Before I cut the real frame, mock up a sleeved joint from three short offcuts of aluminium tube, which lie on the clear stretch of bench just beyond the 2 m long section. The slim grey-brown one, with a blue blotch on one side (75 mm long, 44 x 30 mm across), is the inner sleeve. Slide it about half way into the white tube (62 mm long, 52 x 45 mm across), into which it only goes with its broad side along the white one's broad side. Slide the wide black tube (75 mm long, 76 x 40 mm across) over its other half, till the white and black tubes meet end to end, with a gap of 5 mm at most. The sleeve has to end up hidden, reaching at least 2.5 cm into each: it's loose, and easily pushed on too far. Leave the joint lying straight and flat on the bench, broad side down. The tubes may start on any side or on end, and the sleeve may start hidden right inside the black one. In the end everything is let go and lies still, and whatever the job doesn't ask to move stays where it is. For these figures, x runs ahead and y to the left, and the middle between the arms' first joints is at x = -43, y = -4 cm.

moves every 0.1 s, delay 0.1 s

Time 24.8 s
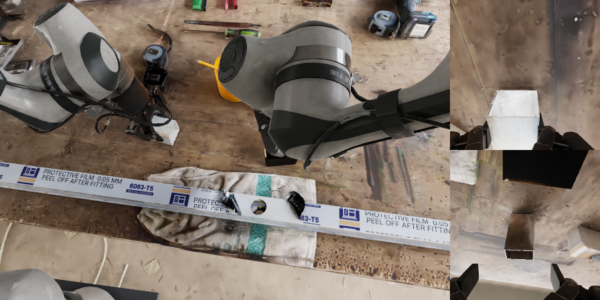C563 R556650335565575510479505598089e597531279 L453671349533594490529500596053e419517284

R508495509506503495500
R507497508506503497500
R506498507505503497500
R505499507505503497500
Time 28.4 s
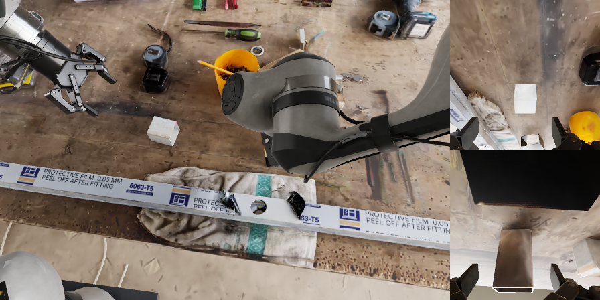C563 R560664336570571513481500598089e604550290 L427642353553584486529498596090e412511272

L493502502497500497500
L495503501497501498500
L496504501497501498500
L496504501498501498500
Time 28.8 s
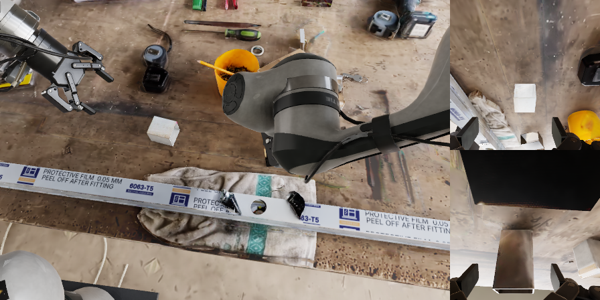C563 R561664336570571513481500598089e605551290 L426642354554583485528499596090e411511273

L495504501
L495504501
L496503501
L497502500
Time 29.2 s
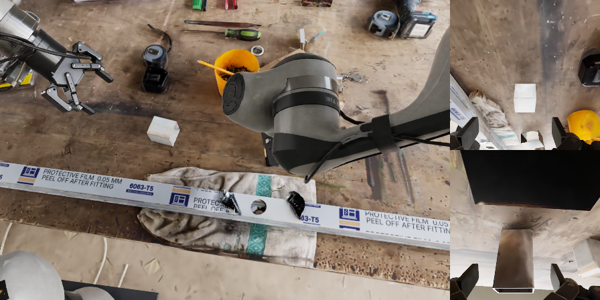C563 R561664336570571513481500598089e605551290 L425642354555582484528499596090e410512274

hold
hold
L499499498
hold
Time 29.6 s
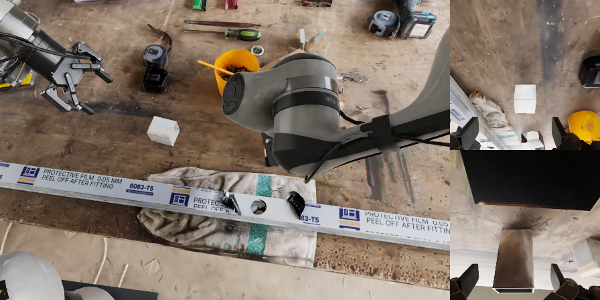C563 R561664336570571513481500598089e605551290 L425643354556581484529500596090e410513275

hold
hold
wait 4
R500500500500499500460
R500499500500499500460
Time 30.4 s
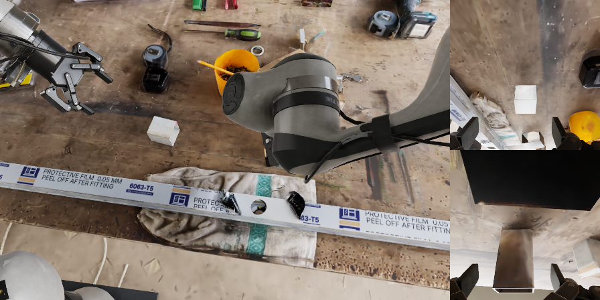C563 R561664336570571513481500598086e605551290 L424643354555582483529500596090e410513275

R500499500500500500460
R500499500500500500460
R500499500500500500460
R500499500500500500460 L501500498
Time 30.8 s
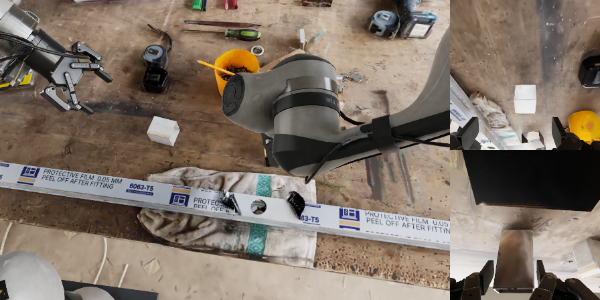C563 R560664336570571513481500598052e605551290 L424643354555582484529499596090e410512275

R500499500500500500460
R500500500500500500460
R500500500500500500460
R500500500500500500460
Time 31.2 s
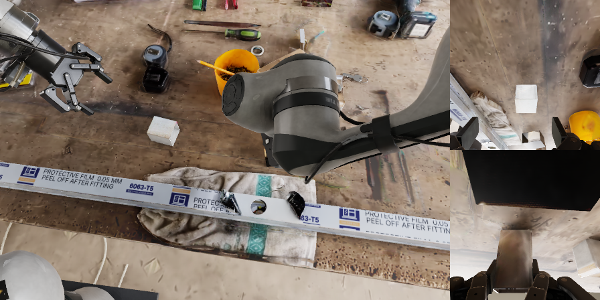C563 R560664336570571513481500598044e605550290 L424643354555582483529500596090e410512274

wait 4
R498493500499500501490
R496485500499500503490
R486476501498501508490
R478469499496503513490
R467467499494503519490
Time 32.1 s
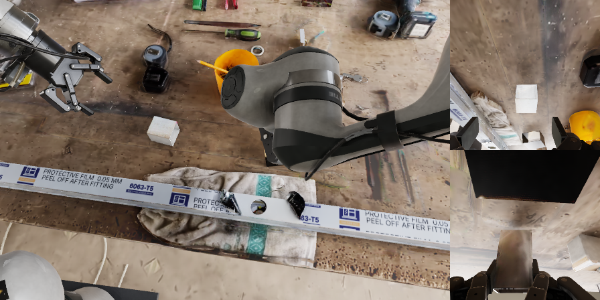C563 R558660337567573514482498598044e607549288 L424643354555582483529500596090e410512274

R459468500493504524490
R454474501493504527490
R452478502493504528490
R462489501493503522490
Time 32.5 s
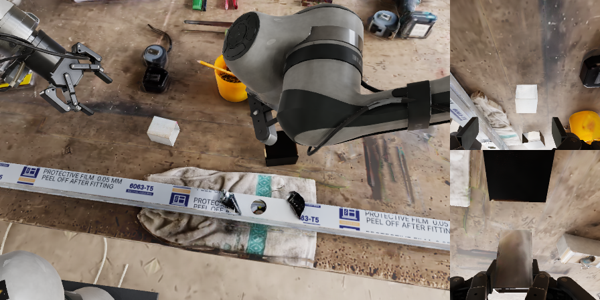C563 R548649337551586509487497599044e613547284 L424643354555582483529500596090e410512274

R460496501493503523490
R454501500493503526490
R447503500493503530490
R444503500493503532490
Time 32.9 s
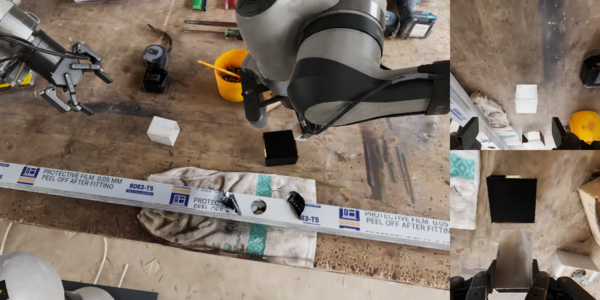C563 R538645338533594506491497600044e618550282 L425643354555582483529500596090e410512274

R443503501493504532490
R442503500494504533490
R441503500494504533490
R440502500495505533490
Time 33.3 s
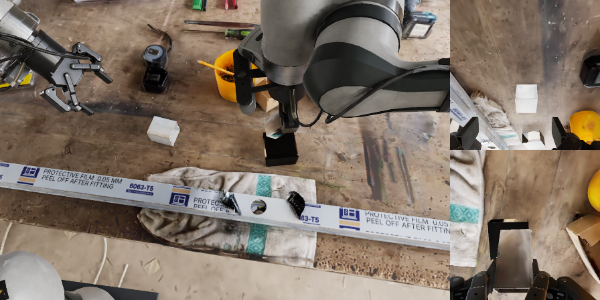C563 R524646340506600503495497600044e624559282 L425643354555582483529500596090e410512274

R440502499496505533490
R441503500497505532490
R443513499498505531490e511543500
R444521499498505531490e507540501
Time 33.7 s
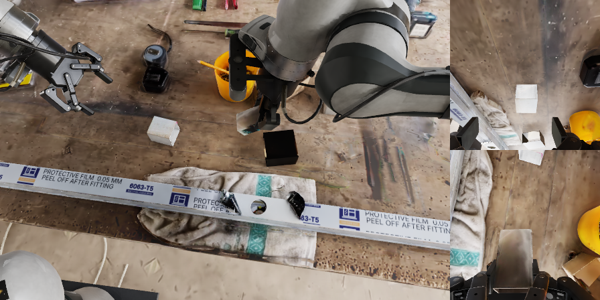C563 R509646341477597502500498600044e629570282 L425643354555582483529500596090e410512274

R457521498498504524490
R462525498499504521490
R462528500500504520490e497526505
R461531500500504520490e493524507
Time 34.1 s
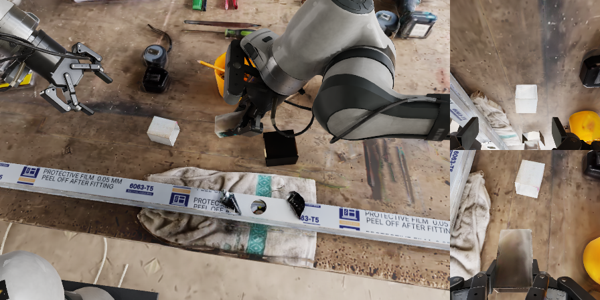C563 R498652341455589502504500600044e630579282 L425643354555582483529500596090e410512274

R460535500500504520490
R460535502501503519490
R461532504501503517490e480523516
R468524505500503514490e479511517
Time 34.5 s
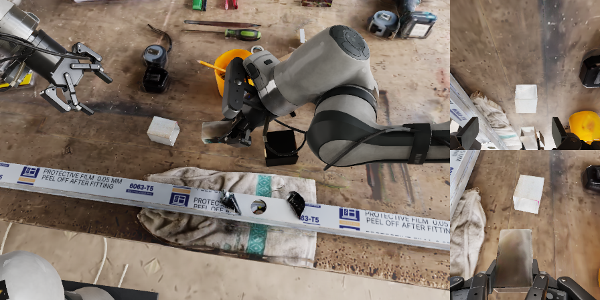C563 R489661341440580505508500600044e629585283 L425643354555582483529500596090e410512274

R471520507500502510490
R475516509501502506490
R478513510502501505490e474493519
R479513509501501505490e474490518
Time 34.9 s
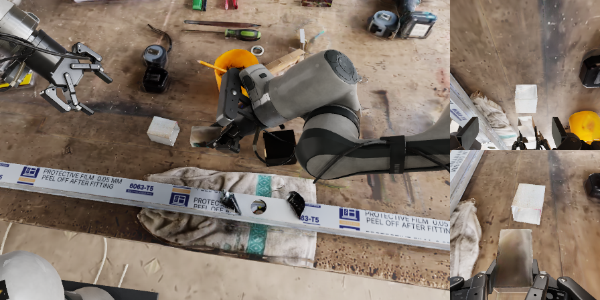C563 R482666341432573506509501600044e625589287 L425643354555582483529500596090e410512274

R483513507501501503490
R489511507
R491508508
R492506508e480480513
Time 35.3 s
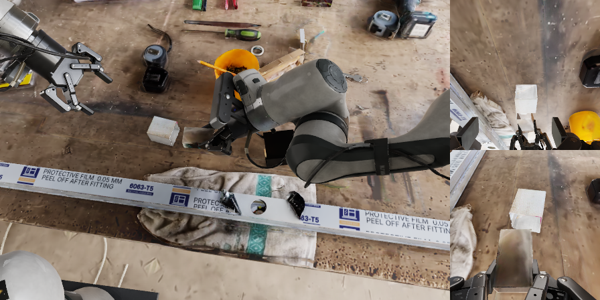C563 R477669341430571506509501600044e620589290 L425643354555582483529500596090e410512274

R491506508e478479513
R490506508
R492505507
R495504507
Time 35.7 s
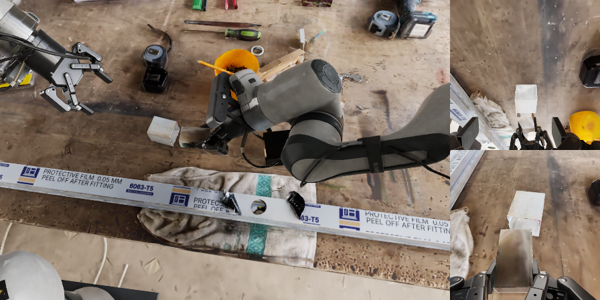C563 R475670342429571506510501600044e618587292 L425643354555582483529500596090e410512274

R498504506
R499504505
R499504505
R499504504
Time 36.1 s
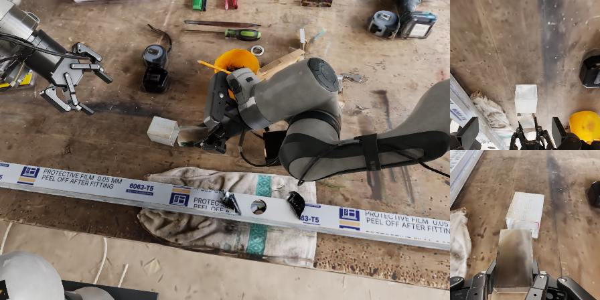C563 R474670343430571506509500600044e616586292 L425643354555582483529500596090e410512274

R499503504
R499502503
hold
hold
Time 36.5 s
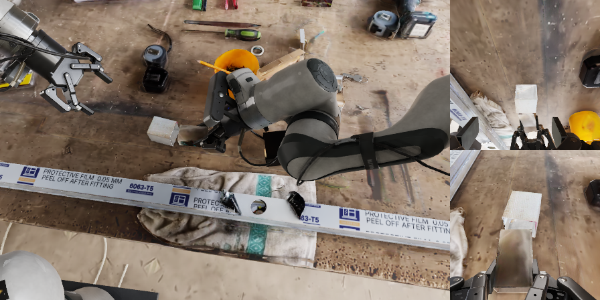C563 R474670344430571507510500599044e614584293 L425643354555582483529500596090e410512274

hold
hold
hold
hold
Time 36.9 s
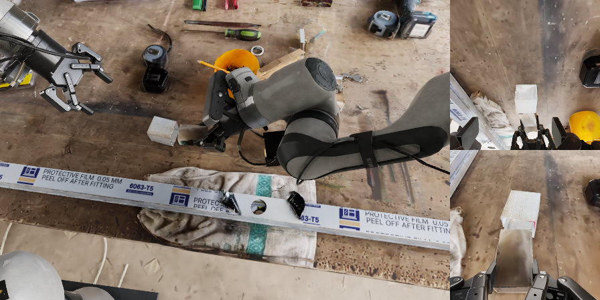C563 R474671344430571507510500599044e614583294 L425643354555582483529500596090e410512274

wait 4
R497500498
R494500498
R491501498
R489501499
R489501501
R491502504
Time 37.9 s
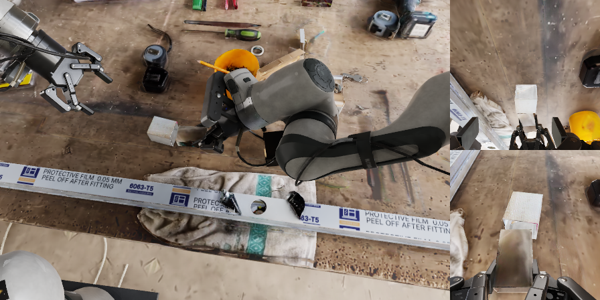C563 R473671343430571507510501599044e613583294 L425643354555582483529500596090e410512274

R492502507
R493501508
R492501507500501501490e490500505
R490501505500502501490e488498505
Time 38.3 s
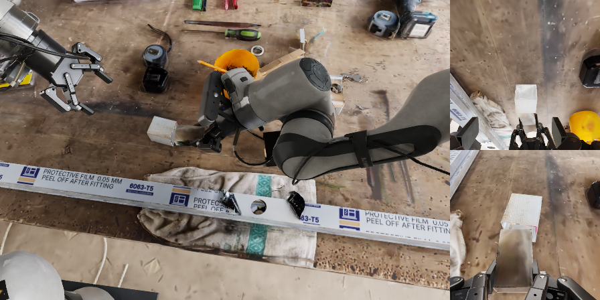C563 R472671344430571507510500599044e611583295 L425643354555582484529500596090e410512274

R488502502500506501490
R488503501500509500490
R488503501502511499490
R488502502502513498490e483493507
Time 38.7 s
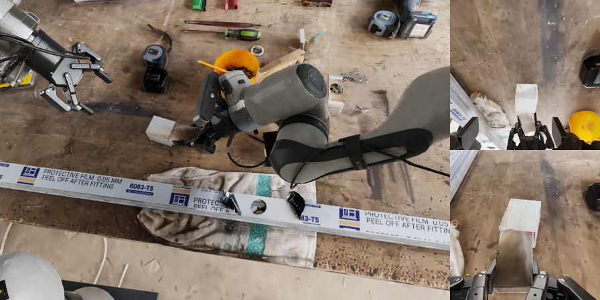C563 R468671344429569510517503599044e608583296 L425643354555582484529500596090e410512274

R487500505502511497490e488502505
R485500509502509497490
R483501513502506497490
R481502515502504498490
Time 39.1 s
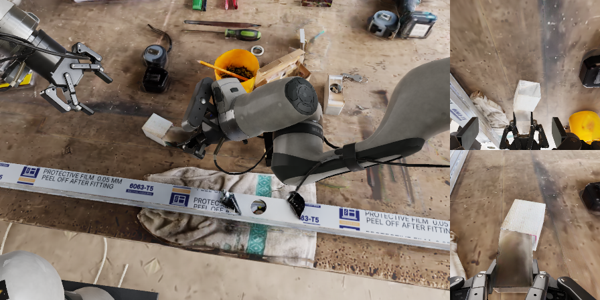C563 R464670342430570517526502597044e604581298 L425643354555582484529500596090e410512274

R484503513502503498490e492519503
R485504513502502498490e494521502
R487504512
R488505512
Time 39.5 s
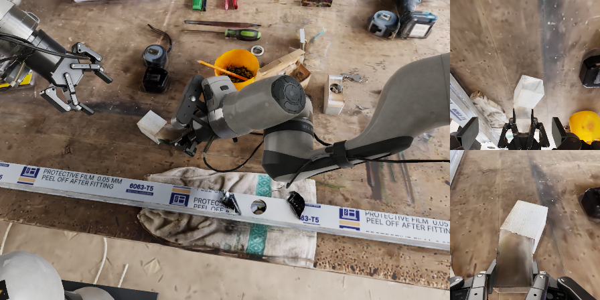C563 R460670344431570518528502596044e601583299 L425643354555582484529500596090e410512274

R489505511
R489505511
R489506510
R492506510
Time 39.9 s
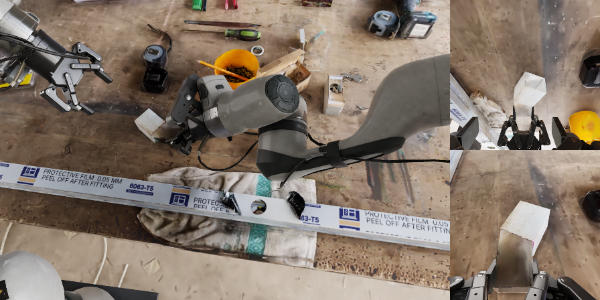C563 R457670345431570518528503596044e600585300 L425643354555582484529500596090e410512274

R494506509
R496506509
R497506508
R498505508
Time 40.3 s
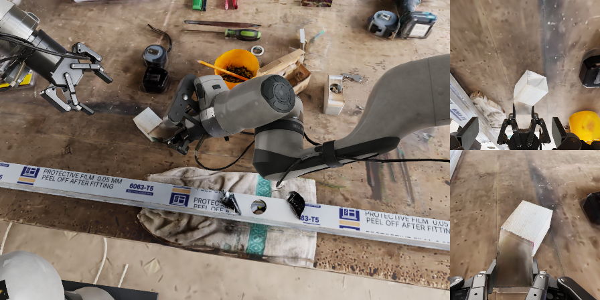C563 R456671345431570519528503596044e598586300 L425643354555582484529500596090e410512274

R498505508
R498505508
R498505507502501498490
R498504506
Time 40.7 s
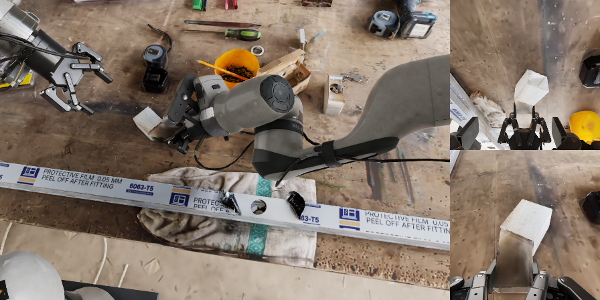C563 R456671346432571519529502596044e598587300 L425643354555582484529500596090e410512274

R498502504
R499501502
hold
hold
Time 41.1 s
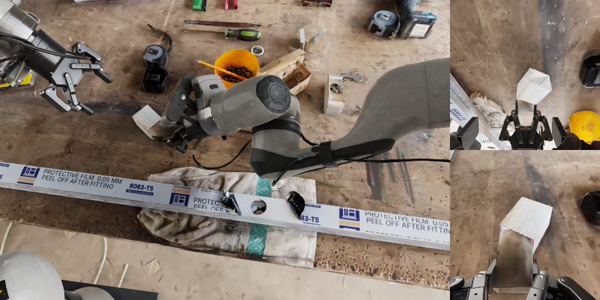C563 R455672347432571520529501596044e598589300 L425643354555582484529500596090e410512274

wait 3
R504499499
R506498499
R509497498
R512496498
R511496498
R512496499500503500490
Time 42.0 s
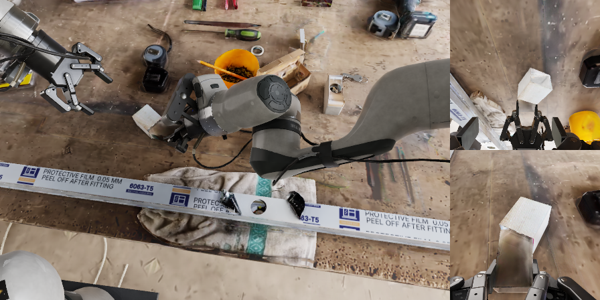C563 R456672348432571521530501595044e599589300 L425643354555582483529500596090e410512274

R511496500501505500490
R511496501500508500490
R509497502499509500490
R507497500498507500490
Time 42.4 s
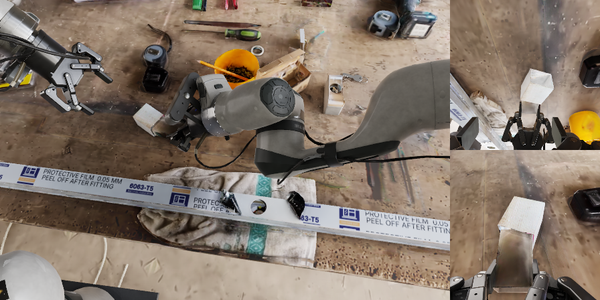C563 R458672350434570526535499594044e600589299 L425643354555582483529500596090e410512274

R505498498498505500490
R504499496498503500490
R503499495
R503499494
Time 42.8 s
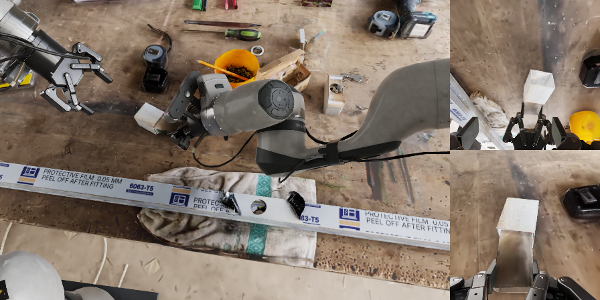C563 R458671351435571528538498592044e601589299 L425643354555582483529500596090e410512274

R503499494
R503499495
R503499497
R502500498
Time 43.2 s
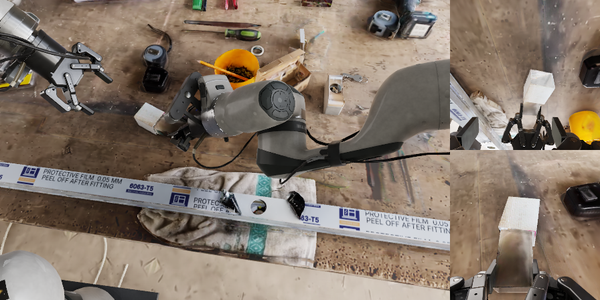C563 R459671350435571528539500592044e601589299 L425643354555582483529500596090e410512274

hold
hold
hold
hold
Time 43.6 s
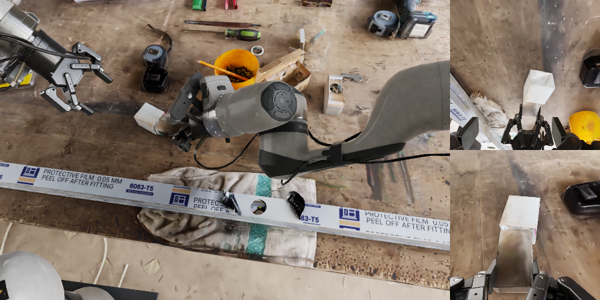C563 R459671349435571528539500592044e602589299 L425643354555582484529500596090e410512274

hold
R499500502
R500500503
R501500505
R501501506
R501501508
R500501508
R498501507
R496501506
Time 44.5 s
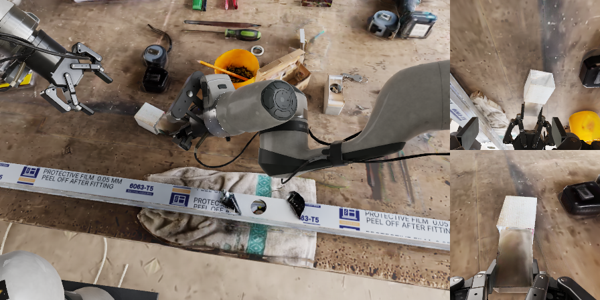C563 R460671350435571528540500592044e602589299 L425643354555582484529500596090e410512274

R494501506
R492501506
R491501506
R490501506
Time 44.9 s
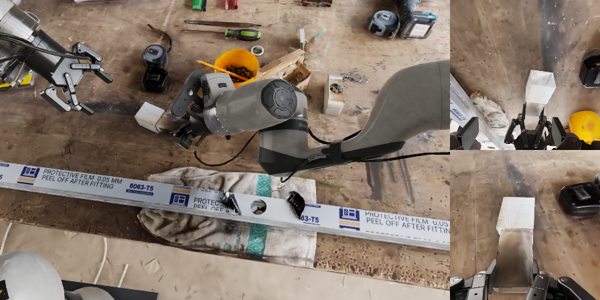C563 R460671351436571529540500591044e602589299 L425643354555582484529500596090e410512274

R491501505
R493501504
R494501503
R495502502
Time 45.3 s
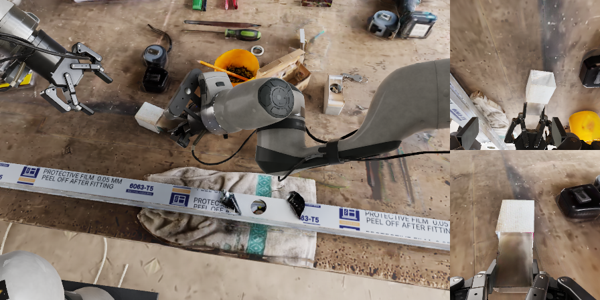C563 R458671352435571529541500591044e601589299 L425643354555582484529500596090e410512274

R495502502
R495502502
R496501502
R497501501
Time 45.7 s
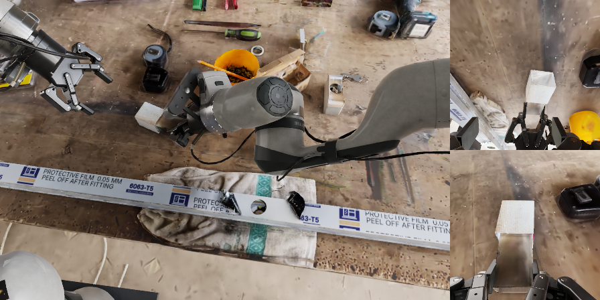C563 R458671352436571528540500592044e600589299 L425643354555582484529500596090e410512274

hold
hold
hold
hold
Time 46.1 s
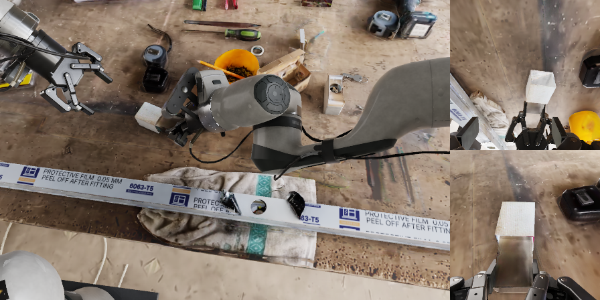C563 R457671353436571528539500592044e599589300 L425643354555582484529500596090e410512274

hold
R499500500
R497500501
R493499502500501501490
R489499504
R486499505
R484498506500502501490
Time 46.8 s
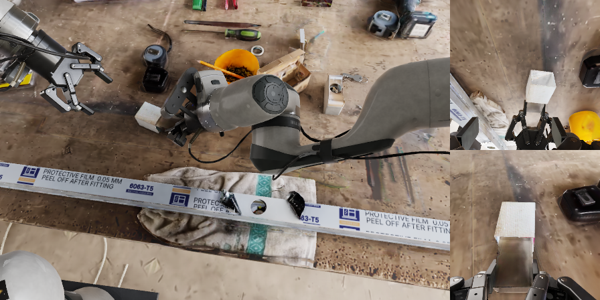C563 R456672353436571528539500592044e598590300 L425643354555582484529500596090e410512274

R487498505
R488497505
R489497505499503501490
R490497506499503501490
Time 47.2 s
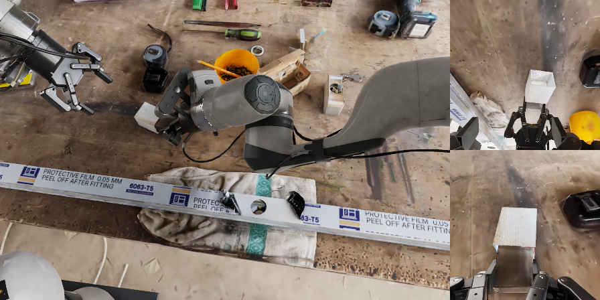C563 R453672354435571528539499592044e595591301 L425643354555582484529500596090e410512274

R490498506499503501490
R490499506499503501490
R492500505499503500490
R493500504e492499502
